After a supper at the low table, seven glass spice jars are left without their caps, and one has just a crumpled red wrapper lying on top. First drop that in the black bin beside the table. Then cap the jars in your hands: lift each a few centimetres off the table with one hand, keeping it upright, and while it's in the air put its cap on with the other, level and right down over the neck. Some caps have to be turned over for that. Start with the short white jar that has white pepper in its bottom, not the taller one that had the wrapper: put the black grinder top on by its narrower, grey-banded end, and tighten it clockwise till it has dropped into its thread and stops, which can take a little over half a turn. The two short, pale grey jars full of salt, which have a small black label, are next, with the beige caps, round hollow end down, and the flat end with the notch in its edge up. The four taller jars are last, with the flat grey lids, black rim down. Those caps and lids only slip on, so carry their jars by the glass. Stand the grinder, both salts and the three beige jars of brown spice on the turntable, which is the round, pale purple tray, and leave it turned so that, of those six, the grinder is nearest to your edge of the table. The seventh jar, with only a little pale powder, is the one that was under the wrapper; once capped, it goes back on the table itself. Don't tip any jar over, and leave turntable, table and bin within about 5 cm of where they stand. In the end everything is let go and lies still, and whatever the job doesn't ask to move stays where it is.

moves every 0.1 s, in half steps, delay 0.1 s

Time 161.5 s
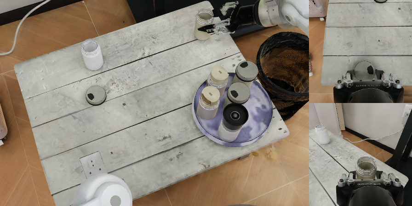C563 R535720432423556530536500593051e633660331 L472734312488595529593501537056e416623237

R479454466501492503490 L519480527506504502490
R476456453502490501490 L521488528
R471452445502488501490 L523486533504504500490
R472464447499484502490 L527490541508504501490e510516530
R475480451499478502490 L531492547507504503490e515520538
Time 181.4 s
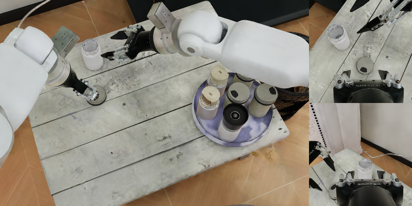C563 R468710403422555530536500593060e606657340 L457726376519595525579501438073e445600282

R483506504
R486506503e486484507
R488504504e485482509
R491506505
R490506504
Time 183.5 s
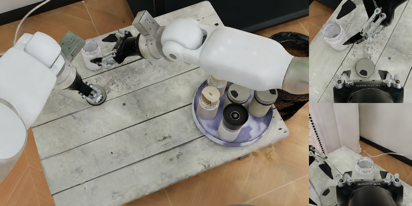C563 R459721407422554531537500593073e593658339 L460733379518595525579501439073e447606285

R488518502 L505516504
R488514502e480494501 L507514505
R490514503e482492501 L507512503
R492510503 L506512502
R490508504 L505512504
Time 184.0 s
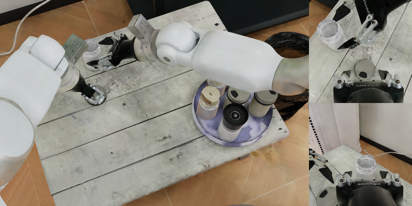C563 R457725408422555531537500593073e588658339 L460736379518595525579501439073e448608286

R488506502 L505510504
R490506503 L505510504e496516498
R492506503 L505510504e496518498
R495504502 L504508500
hold
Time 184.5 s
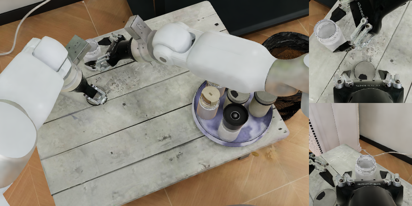C563 R455727409422555531537500593073e585658338 L462739380519595525579501438073e448611287

hold
hold
hold
hold
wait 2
R498500499500500500460 L500500500500500500460
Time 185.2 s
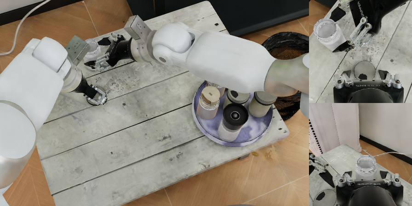C563 R455727409422555531537500593073e584658338 L461739380519595525579501438073e448611287

R500500500500500500460 L500500500500500500460
R500500500500500500460 L500500500500500500460
R500500500500500500460 L500498500500500500460
R500500500500500500460 L500486500500500500460
R500500500500500500460 L500476500500500500460
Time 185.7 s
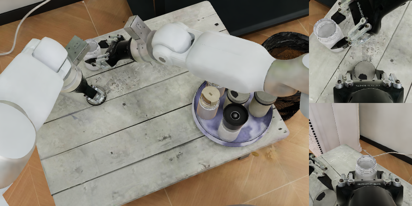C563 R455727409422555531537500593054e584658338 L461739380519595525579501439056e447611286

L496448500503504497490
R500498500 L493430497505508493490
L491448501506506496490
R500488500 L489452495507508492490e471480471
R500478500 L490444487509514489490
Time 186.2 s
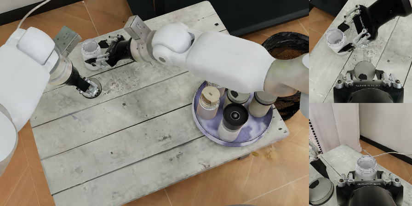C563 R455726408422555531537500593054e585658338 L460727378524593527575500434056e443603281

R499474502 L481432492511512489490
R506454485500508500490 L483420493513516488490
R513434468500514500490 L484410487517520485490
R509438452500516504490 L474410489517516485490e459484447
R507460451500518504490 L478420491514516486490e466494456
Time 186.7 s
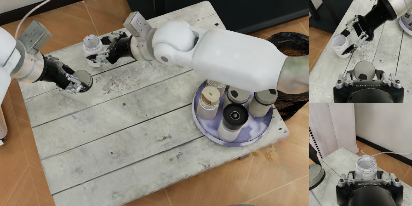C563 R458718406426556537544499590054e591657339 L456710376537587532566500425056e436598273

R507480455499516502490e527510498 L487434495512514487490
R507486455499522502490e516514493 L489460500507506494490
R514490456500530500490 L497484503
R503498460497518501490 L504496502
R498496462498514504490 L504498502
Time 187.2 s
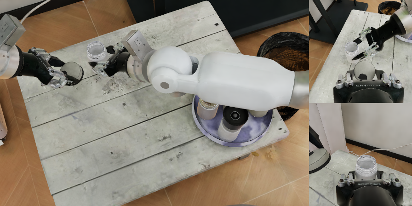C563 R461714397435556552562499579054e597662337 L453699374545583534561500421056e431598267

R510494476501522503490e494512493 L504498502
R501498470498514504490e494502498
R497496471500508500490
R505496483500510500490
R498496478499508502490
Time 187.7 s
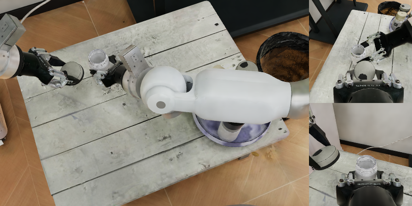C563 R464714392443555561572499569054e596665335 L453699374545582534560500420056e431598267

R500496483499508502490
R502496486499508502490
R499496487499506502490e493496501
R499498487499506502490e492494503
R501496487502508501490
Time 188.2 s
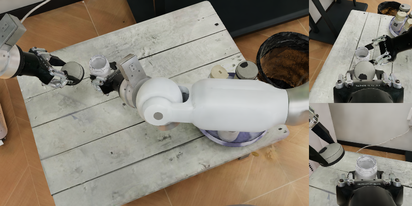C563 R465715388447555564577500564054e594667334 L453699375545582534560500420056e432598267

R500498489
R495498491
hold
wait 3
L516502513
L533506526502500496490
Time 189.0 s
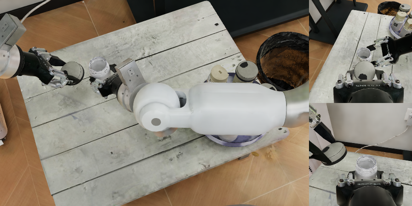C563 R465715387448555566579500562054e593667334 L454699375545582534560500420056e432598267

L543510533
L537514530500500496490
L539510531500500494490
L536510530
L521508517499498497490
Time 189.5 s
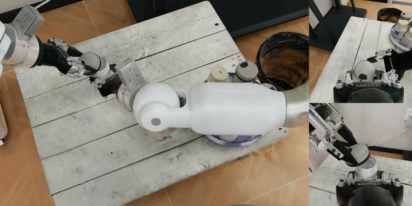C563 R465714387448555566579500562054e593667334 L464700383549580535560499420056e436601273

L508512507e497518501
L497518501e493520497
L502516501
L501512503
L503508503
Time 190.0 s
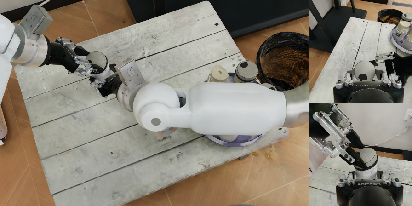C563 R465714387448555566579500562054e593667334 L467703385550579535560498420056e436605275

L505508504
L505508504
L505508504
L506506502
R498500495 L506504502
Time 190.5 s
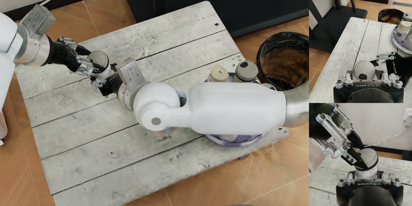C563 R465715387449555566579499561054e593667334 L467704386549580535560498420056e437605276

R498500495 L506504502495500507490
R497498497 L507506503491500511490
R495498496 L505502504489502517490
R495498496 L503500503486502518490
R497498497 L503502503485502520490
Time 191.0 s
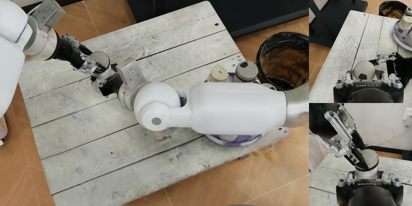C563 R465715387449555566579499561054e593667334 L468705386542586529560498420056e441603280

L503502503485500520490
L503502503489500517490
L503502503490502515490
L501506503494500510490
L499508502497500507490e506510507
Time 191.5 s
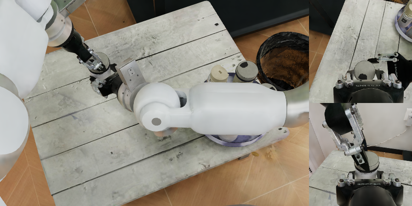C563 R465714387448555566579500562054e593667334 L467706385529594518560497420056e450600286

L498512499e496514500
L497516497
L494516498
L496512498
L496508498
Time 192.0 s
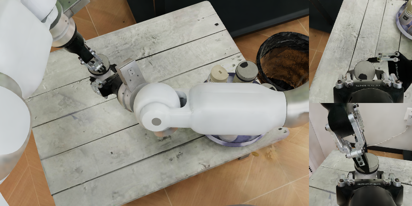C563 R465715387448555566579500562054e593667334 L467707385527595518560498420056e450602287

L496506498
L496506498
L496508498
L498506499
L496506498
L496506498
L496506498
L496506498
L496506498
L496506498
L496506498
L496506498499500502518
L496506498499500502518
L493492497499500502516
R505506504 L490472494498500499505
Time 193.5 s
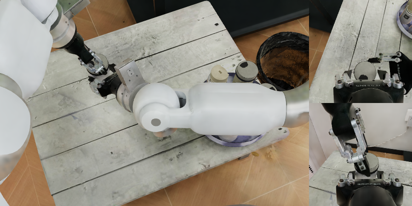C563 R464713386448554566578500562054e593667334 L467708385526595518560498420070e450601287

R501508513498494499490 L484446491
R497510524500490500490 L475430488
R505506526 L481450492
R499510528502492496490e505476515 L486450492
R489510532501482498490e505468519 L486442486e485474479
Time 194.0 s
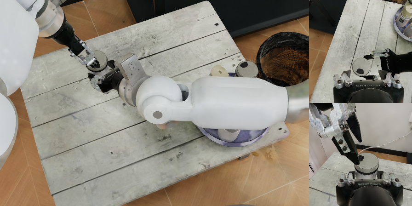C563 R462714389442554561573501568054e594664336 L464696383527595517560497420073e448595283

R498508542501486498490 L483434493e486472477
R503510546502488496490 L489430495
R492512540503484499490 L489428491
R496510542503486499490 L483432493
R496512548501484498490 L488464497
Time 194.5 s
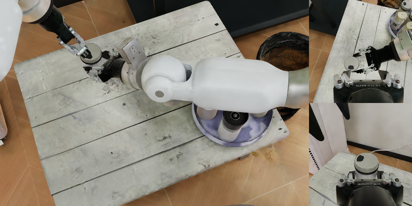C563 R458715396434553553563500578054e594659339 L461681381527595517560497420073e447589280

R491510555501480498490 L494490498
R490512561503480497490 L497498497
R490514556503482499490 L497498497
R498512538503490499490 L497498497
R503518529503496499490 L497498497
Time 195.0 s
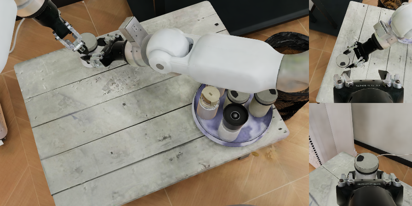C563 R455718406426553541548500588054e589653341 L460679381527595517560498420073e447587279

R498524516501494498490
R499522513
R502520512 Le508488501
R502518505 Le508488501
R504520502
